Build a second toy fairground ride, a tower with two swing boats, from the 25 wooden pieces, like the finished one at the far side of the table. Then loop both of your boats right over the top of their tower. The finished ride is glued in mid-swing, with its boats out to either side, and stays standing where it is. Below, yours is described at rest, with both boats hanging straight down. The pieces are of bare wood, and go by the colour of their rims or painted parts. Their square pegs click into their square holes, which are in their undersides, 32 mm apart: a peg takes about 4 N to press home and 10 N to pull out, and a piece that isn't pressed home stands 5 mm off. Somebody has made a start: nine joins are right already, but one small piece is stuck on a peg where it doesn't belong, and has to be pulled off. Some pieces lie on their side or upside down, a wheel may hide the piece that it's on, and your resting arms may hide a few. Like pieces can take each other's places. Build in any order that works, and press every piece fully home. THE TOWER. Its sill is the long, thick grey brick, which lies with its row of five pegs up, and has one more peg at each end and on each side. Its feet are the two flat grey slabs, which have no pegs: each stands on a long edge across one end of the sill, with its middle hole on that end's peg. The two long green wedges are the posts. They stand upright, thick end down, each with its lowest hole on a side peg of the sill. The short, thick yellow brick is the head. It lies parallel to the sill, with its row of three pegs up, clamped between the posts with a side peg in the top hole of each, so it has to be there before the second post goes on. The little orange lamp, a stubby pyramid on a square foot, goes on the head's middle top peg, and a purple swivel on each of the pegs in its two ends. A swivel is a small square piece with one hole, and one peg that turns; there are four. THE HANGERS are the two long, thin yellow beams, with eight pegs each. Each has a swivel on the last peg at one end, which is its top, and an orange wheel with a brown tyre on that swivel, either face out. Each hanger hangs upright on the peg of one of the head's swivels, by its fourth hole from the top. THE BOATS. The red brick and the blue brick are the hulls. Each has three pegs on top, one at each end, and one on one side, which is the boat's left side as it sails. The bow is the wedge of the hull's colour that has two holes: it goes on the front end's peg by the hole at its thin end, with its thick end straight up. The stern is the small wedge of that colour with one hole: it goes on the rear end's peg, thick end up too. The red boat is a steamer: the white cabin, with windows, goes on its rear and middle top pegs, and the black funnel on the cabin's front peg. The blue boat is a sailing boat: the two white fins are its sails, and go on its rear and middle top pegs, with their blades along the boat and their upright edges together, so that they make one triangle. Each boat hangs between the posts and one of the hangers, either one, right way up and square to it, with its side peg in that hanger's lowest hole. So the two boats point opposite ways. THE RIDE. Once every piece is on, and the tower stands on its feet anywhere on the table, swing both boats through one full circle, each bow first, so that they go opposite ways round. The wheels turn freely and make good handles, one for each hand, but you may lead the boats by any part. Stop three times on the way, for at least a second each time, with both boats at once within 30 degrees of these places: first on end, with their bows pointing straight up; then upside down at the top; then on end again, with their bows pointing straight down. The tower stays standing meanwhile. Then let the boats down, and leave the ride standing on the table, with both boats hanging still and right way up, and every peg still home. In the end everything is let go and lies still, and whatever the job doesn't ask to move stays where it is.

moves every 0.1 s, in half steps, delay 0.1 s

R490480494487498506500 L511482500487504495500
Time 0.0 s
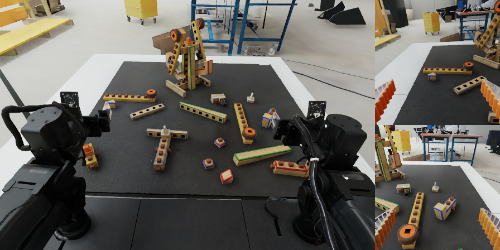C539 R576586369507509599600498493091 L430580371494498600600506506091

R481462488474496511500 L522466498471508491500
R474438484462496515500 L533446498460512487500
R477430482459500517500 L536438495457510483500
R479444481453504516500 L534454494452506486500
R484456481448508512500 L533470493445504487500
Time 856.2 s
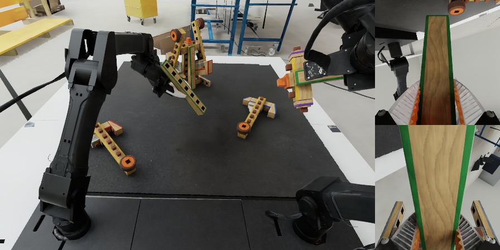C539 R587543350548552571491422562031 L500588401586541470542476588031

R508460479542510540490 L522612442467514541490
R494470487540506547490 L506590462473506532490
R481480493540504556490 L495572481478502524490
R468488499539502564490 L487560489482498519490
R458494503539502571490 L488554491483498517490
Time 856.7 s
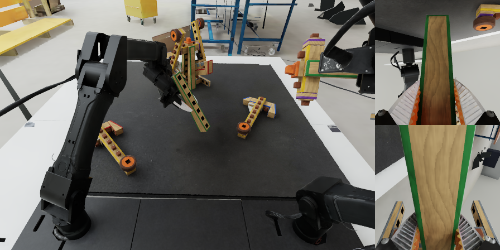C539 R588542345542550576509415552031 L505597394578549460551489586031

R446498511534500573490 L488554491483498515490
R438502517531498576490 L488550491482498514490
R432504517527500579490 L489550489482498512490
R424502518524498582490 L489550489482500512490
R413500520520498583490 L489550489482500512490
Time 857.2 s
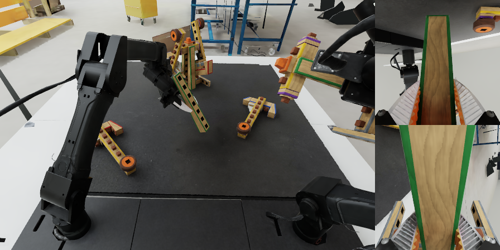C539 R580548345524557578534419548031 L505597394577549460550490586031

R411502519515498583490 L489550489482498512490
R402504520510496581490 L489550489482498514490
R394504524506496579490 L489550489482498512490
R410490521508496567490 L491548490482500512490
R405488524505494564490 L491548490482500512490
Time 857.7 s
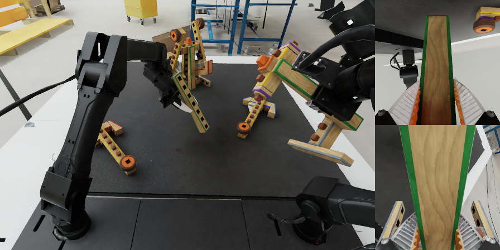C539 R567557347504566575557437552031 L505597394577549460550490586031

R399490528502492563490 L491548490484500513490
R397492527501490558490 L490548492484498513490
R390494530499488558490 L491546490484498513490
R387492532497486557490 L491546490484500513490
R383492532497484557490 L489546489482500512490
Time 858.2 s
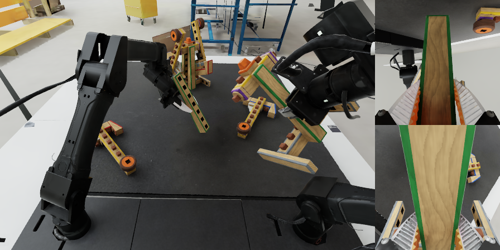C539 R555565349489573568565454560031 L505598394577549460550490586031

R380494533496482554490 L489546489482500512490
R378494534496480554490 L489546489482500512490
R384488535497480552490 L489546489482500512490
R384488535496478554490 L489546489482500512490
R384488535496478554490 L489540489484500513490
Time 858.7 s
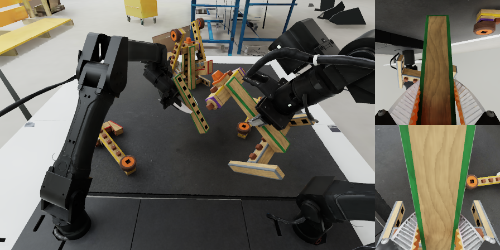C539 R540575352474580554564473572031 L504599394577549460550492586031

R396480531501478552490 L491522490488498510490
R393482532501476552490 L493506491493498506490
R392482536501472552490 L495500492494498504490
R398478536505474549490 L495500492494498504490
R412474556510474540490 L496496494495498502490
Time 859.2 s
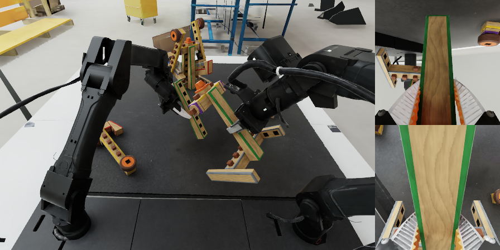C539 R529586355461583540561492578031 L504604394575551458551497586031

R426464575519476535490 L496496494
R435460586523478530490 L496496494
R429456578524482533490 L496496494
R424448565525486535490 L496496494
R421442555526488538490 L497496492
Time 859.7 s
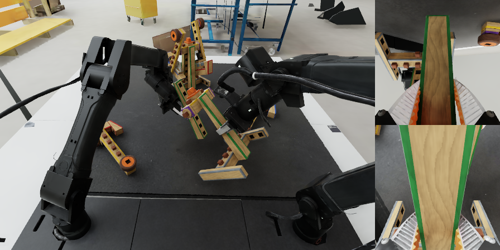C539 R525595364457584533558497582031 L504604394575551458551497586031

R427442551524490537490 L498496493
R432444544522492536490 L498496493
R437448536519492533490 L496496494
R441450531518492532490 L496496494
R444452530516494532490 L496496494
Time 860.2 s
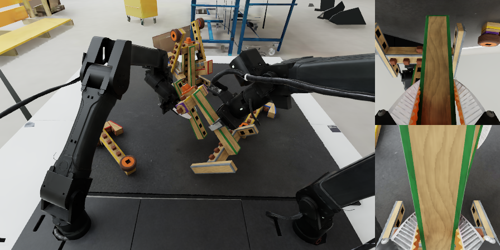C539 R520596370453581536557496582031 L504604394575551458551497586031

R444452528514494531490 L498496495
R444452528514496531490 L498496493
R446448524514494531490 L498496493
R449446521514494531490 L496496494
R450444517514494529490 L496496494
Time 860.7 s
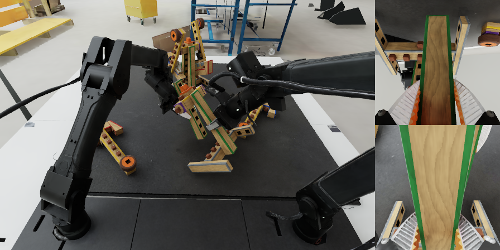C539 R519598372452580537558497582031 L504604394575551458551497586031

R453444516513494528490 L496496494
R454444514513494528490 L498496493
R454444514513492528490 L498496495
R454444514513492528490 L498496495
R454444514513492528490 L496496494
R454444514513492528490 L498496495
R454444514513492527490 L496496494
R454444514513492527490 L498496495
R456442515513492527490 L498496495
R456442515515492527490 L498496493
R454442514515492527490 L498496495
R454442514515492527490 L496496494
R456442515515492527490 L496496494
R456442515513492527490 L498496495
R456442515515492527490 L498496493
R456442515515492527490 L498496495
R456442515513492527490 L496496494
R454442514513492527490 L496496494
R456442515515492527490 L498496495
R456442515515492527490 L498496493
R456442515513492527490 L498496495
R456442515513492527490 L496496494
R456442515513492527490 L496496494
R456442515513492527490 L498496495
R454442514515492527490 L498496493
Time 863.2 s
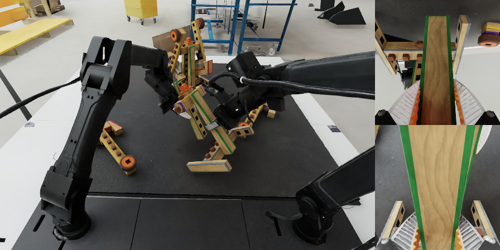C539 R518598373452579537558497581031 L504604394575551458551497586031

R457444516513494527490 L498496495
R463448513513494522490 L496496494
R470452512512496520490 L496496494
R472454513512496518490 L498496495
R472454513512496518490 L498496493
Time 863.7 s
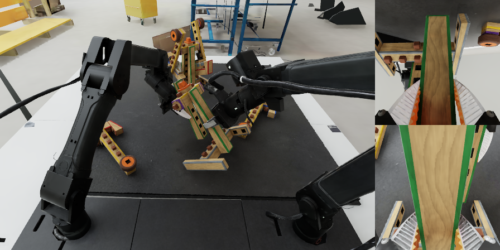C539 R516596373448577537557499582031 L504604394575551458551497586031

R472454513512496518490 L498496493
R472456511512496518490 L498496495
R472456511512496518490 L496496494
R472456511512496518490 L496496494
R472456511511494517490 L496496494
R473456509511494517490 L498496493
R473458509511494517490 L498496493
R475458510511496515490 L498496495
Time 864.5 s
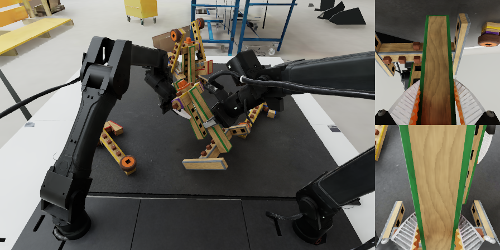C539 R516596373448577537557499582031 L504604394575551458551497586031

R475458510511496515490 L496496494
R474458511511496515490 L496496494
R474458511511496515490 L498496495
R474458511511496515490 L498496495
R474458511511496515490 L498496495
R474458511511496515490 L498496495
R477460510511496515490 L498496495
R481462510510496512490 L498496495
R488468508509498510490 L498496495
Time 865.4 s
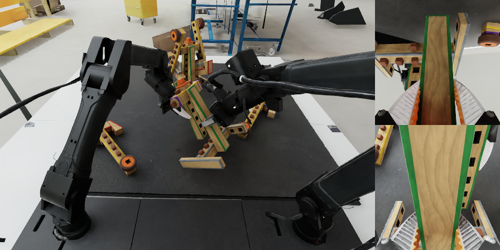C539 R514595374445574538556500583031 L504604394575551457551497586031

R491472507508498507490 L498496495
R493474506506500507490 L498496495
R493474506506500507490 L499496497
R495476507507500505490 L501494498
R495476507507500505490 L502492501
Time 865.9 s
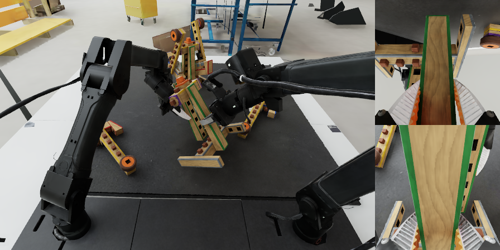C539 R513594374444573538556500583031 L503604393575550456550500586031

R495476507507500505490 L500492500
R495476507507500505490 L499492502
R495476507507500505490 L499492502
R495476507507500505490 L502492501
R495478507507500505490 L502494501
R496484505505500504490 L502494501
R497492501 L501494503
L501492503
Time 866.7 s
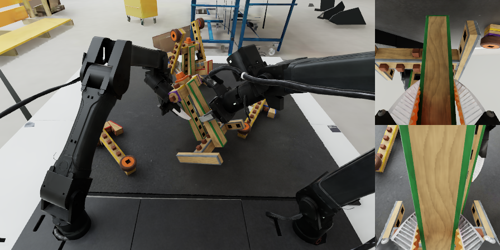C539 R513591375442571540556499583031 L503604393575550456550500586031

L501492503
L501492503
L501492503
L501494503
L501494503
L501492503
L501494503
L501494503
L501494503
L495492485
L492490471
L490488466506502500490
L496478481517502496490
L498476493521502495490
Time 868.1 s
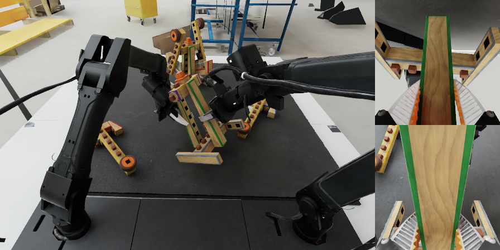C539 R513591375442571540556499583031 L501605386573549453550508586031

L501484496519502495490
L501490496517502496490
L501492496517502496490
L501490496517502496490
L503488499519502495490
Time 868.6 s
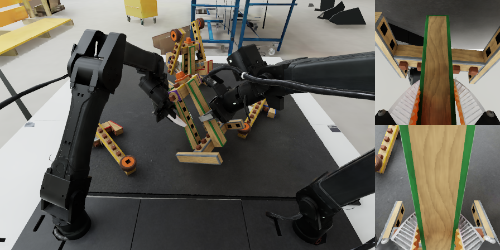C539 R513591375442571540556499583031 L500604382573549453550507586031

L505488504519502495490
L505490508517502496490
L506492511517502496490
L506492511517502496490
L506492511517502496490
L506492511515502495490
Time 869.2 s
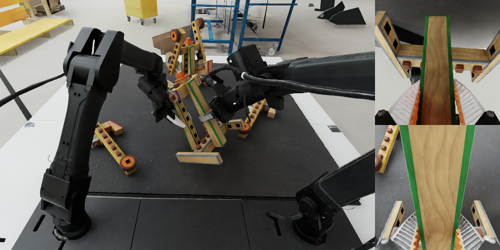C539 R513591375442571540556499583031 L499604381574550454550505586031

L507490509514502497490
L507490509514502497490
L507490509514502497490
L507490509514502497490
L507490509515502495490
L507492509514502497490
L506494507510502497490
L505498504507502498490
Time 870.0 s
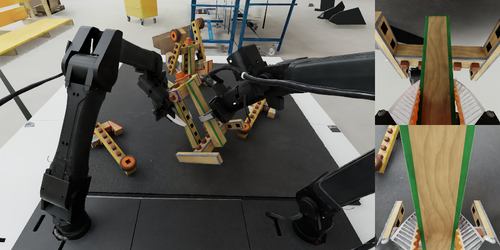C539 R513591375442571540556499583031 L499603382574551456550502586031

L506498502507502498490
L506498502507502498490
L506498502507500498490
L506498502505500498490
L506498502
L506498502505502498490
L506498502505502498490
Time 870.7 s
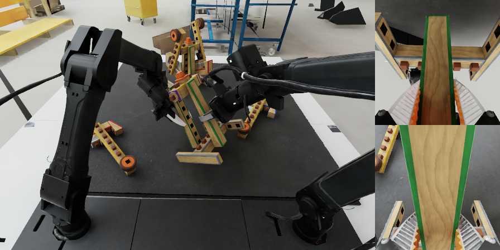C539 R513591375442571540556499583031 L499603382574551456550501586031

L506498502505502498490
L506498502505502498490
L506498502
L506498502
L503498503
L503498503
L501498503
L501496503
L504494500
L510492497
L513490494
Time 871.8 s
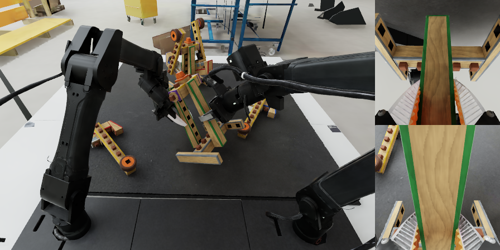C539 R513591375442571540556499583031 L500603382574551456551500586031

L514488492
L514490492
L512492492
L508496495
L503498497
